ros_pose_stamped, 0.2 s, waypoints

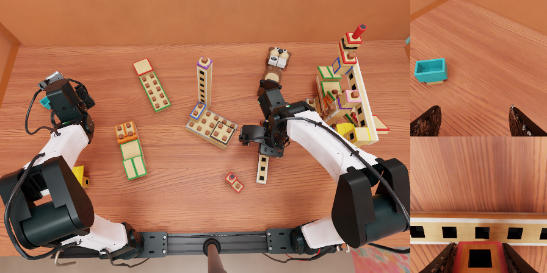R 284 -170 57, -1 0 -100, 98 -20 -1, 30. L 450 454 132, 69 51 -51, 60 -80 2, 57. Camera 60 34 796, 34 -1 -94, -3 -100 0
right_pose: {position: {x: 0.2837, y: -0.1699, z: 0.0571}, orientation: {x: -0.774, y: -0.633, z: 0.003, w: 0.002}}
right_gripper: {position: 0.0304}
left_pose: {position: {x: 0.4499, y: 0.4545, z: 0.1315}, orientation: {x: -0.823, y: -0.280, z: -0.471, w: 0.150}}
left_gripper: {position: 0.0567}

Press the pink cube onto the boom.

right_pose: {position: {x: 0.2836, y: -0.1697, z: 0.0572}, orientation: {x: -0.774, y: -0.633, z: 0.003, w: 0.002}}
right_gripper: {position: 0.0000}
left_pose: {position: {x: 0.4438, y: 0.4900, z: 0.1015}, orientation: {x: -0.808, y: -0.327, z: -0.457, w: 0.178}}
left_gripper: {position: 0.0579}
